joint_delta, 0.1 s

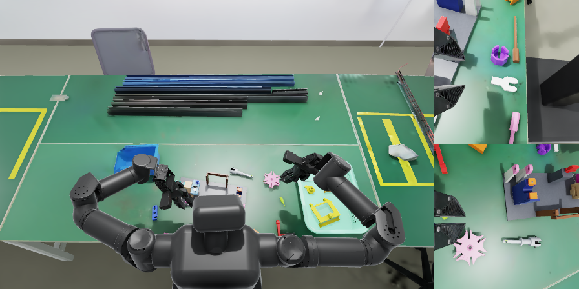R joints 81 -88 -80 -123 -36 39 59, 388 -319 232, 12 41 -91, 96 -27 1, 10. L joints 100 116 80 -109 -13 -44 -54, 276 148 138, -25 -39 -89, -10 92 -38, 37. Camera -161 -12 1384, 54 1 -84, 1 -100 -1

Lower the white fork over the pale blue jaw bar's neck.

R500503500501501496502501 L495653452558571540359499
